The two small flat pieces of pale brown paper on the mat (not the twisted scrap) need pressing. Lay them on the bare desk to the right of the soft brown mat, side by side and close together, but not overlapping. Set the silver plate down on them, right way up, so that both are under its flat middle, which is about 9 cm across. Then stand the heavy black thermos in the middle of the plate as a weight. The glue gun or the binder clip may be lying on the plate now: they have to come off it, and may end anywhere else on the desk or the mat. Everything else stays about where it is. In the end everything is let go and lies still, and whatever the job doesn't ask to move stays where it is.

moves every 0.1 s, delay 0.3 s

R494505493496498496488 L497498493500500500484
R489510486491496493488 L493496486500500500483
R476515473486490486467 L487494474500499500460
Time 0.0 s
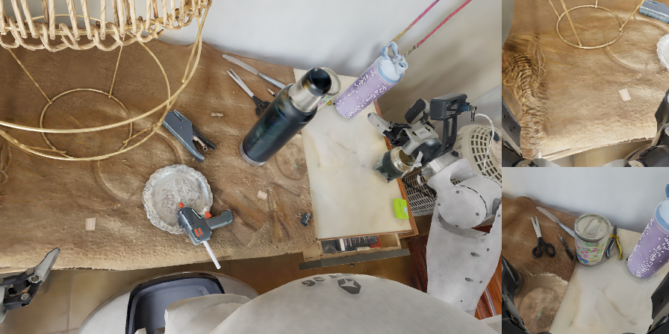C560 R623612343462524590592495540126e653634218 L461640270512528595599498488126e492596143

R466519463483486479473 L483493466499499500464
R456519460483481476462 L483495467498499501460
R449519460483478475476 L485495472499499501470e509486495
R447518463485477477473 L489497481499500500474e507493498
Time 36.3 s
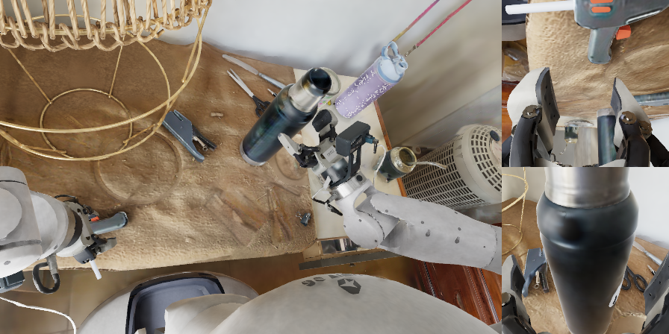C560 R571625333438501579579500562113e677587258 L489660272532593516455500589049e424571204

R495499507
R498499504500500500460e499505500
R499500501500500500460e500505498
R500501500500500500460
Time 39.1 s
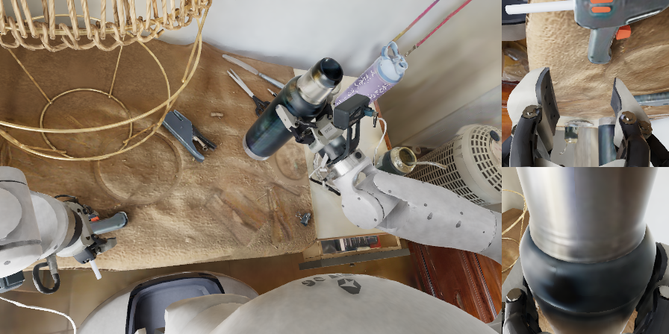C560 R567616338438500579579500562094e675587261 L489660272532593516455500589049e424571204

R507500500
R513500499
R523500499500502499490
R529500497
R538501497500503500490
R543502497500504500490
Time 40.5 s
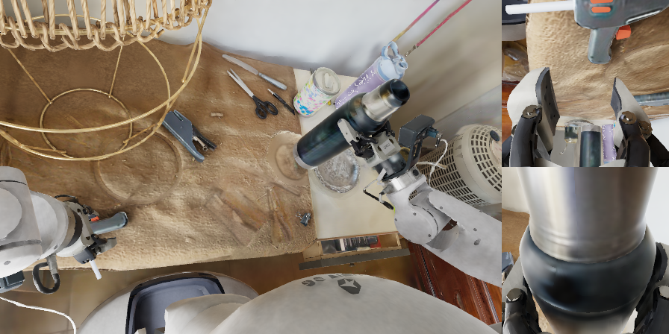C560 R604614336446499584584499554094e686578231 L489660272532593516455500589049e424571204

R543509498500504500490e500485489
R539515498499503499490
R524521498498502499490
R511524499
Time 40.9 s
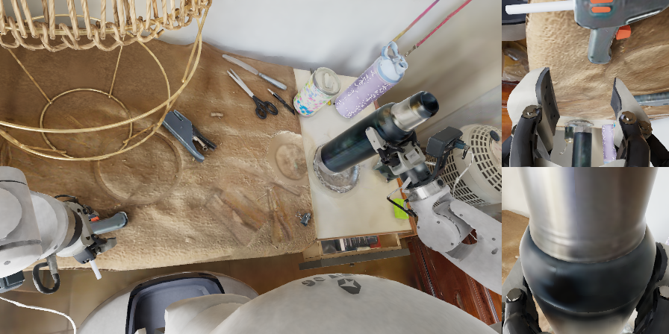C560 R622615335451498587587500549094e686574222 L489660272532593516455500589049e424571204

R502521499
R502516499
R503509500
R502506500
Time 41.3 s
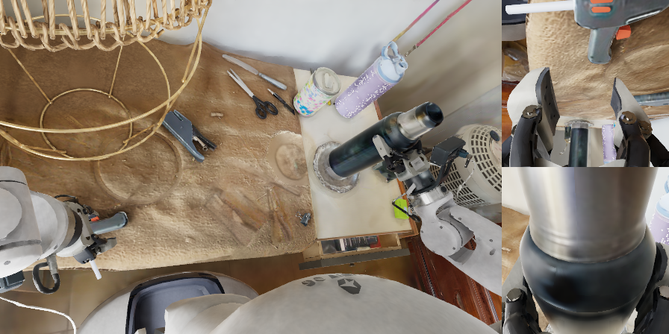C560 R629622334452499588588499548094e686573222 L489660272532593516455500589049e424571204

R502505499
R502505499
R502505499
R502503500
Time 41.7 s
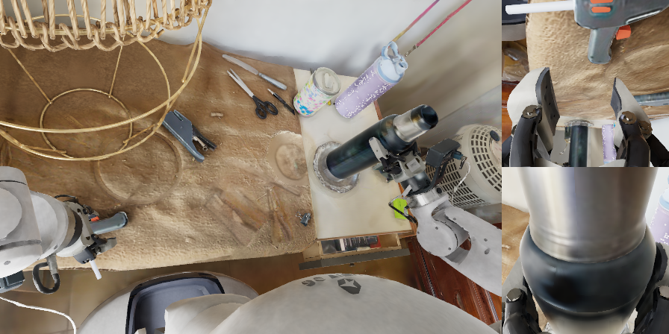C560 R629623334452499588588499548094e687574223 L489660272532593516455500589049e424571204

R502503500
R501503500
R501503500
R501503500
R501503499
R501502499
R501502499
R501502499
R501502500
R501502500
R501502499
R501502500
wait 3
R500501500499500500525
R500501500499500500525
R500499500500500500520
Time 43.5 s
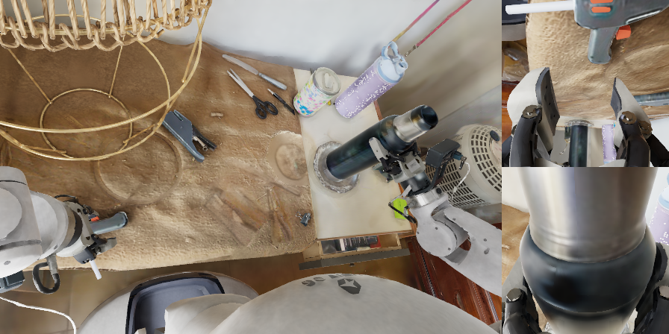C560 R629623334453499588588499547094e687574224 L489660272532593516455500589049e424571204

R498496500
R498497500
R498497500
R498498500
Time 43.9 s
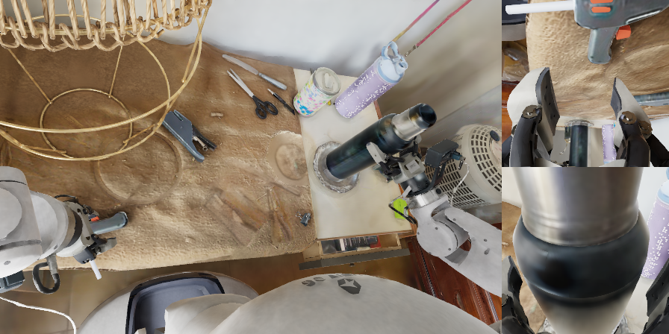C560 R630625334453501588588499547117e687574223 L489660272532593516455500589049e424571204

R503498492
R508498483
R516502470
R520503461
R520504463
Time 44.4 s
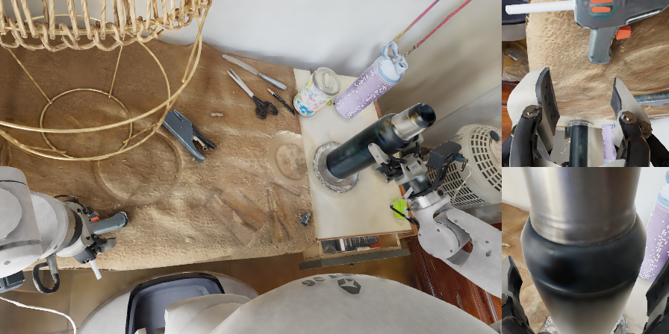C560 R631623332453500588588499547117e686572221 L489660272532593516455500589049e424571204

R517503469
R512503478
R508503485e498490497
R503502493e499494501
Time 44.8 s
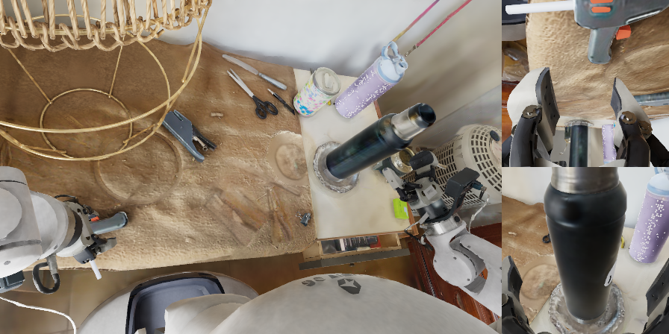C560 R638623318453500588588499547117e685566212 L489660272532593516455500589049e424571204

R501502498
hold
hold
hold
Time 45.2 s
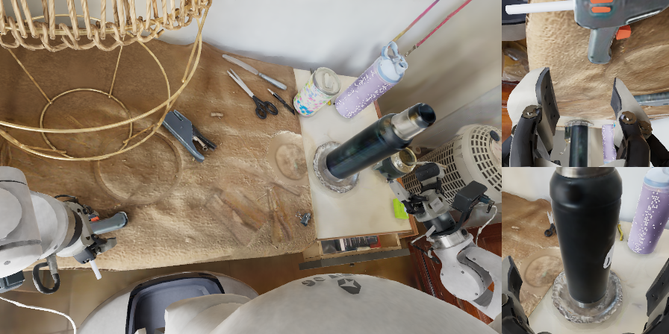C560 R641624313453500588588499547117e684563209 L489660272532593516455500589049e424571204

hold
hold
hold
hold
